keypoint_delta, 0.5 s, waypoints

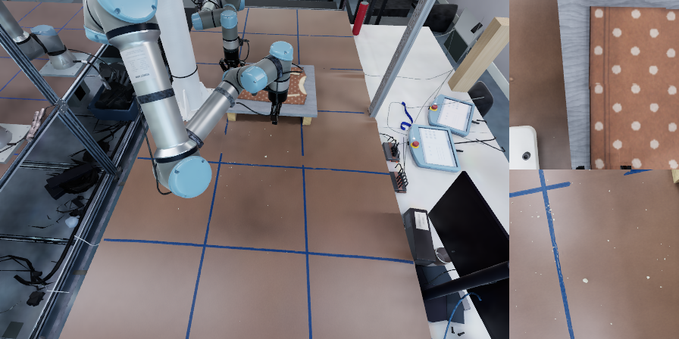R 84 772 792, 0 100 1, 25 0 97, 37. L -121 880 1233, 0 100 -1, 99 0 -16, 36. Camera 1002, 0 82 57, 100 0 0

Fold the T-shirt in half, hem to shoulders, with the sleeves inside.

R500500500500500500500500500 L500507500505499500496499501
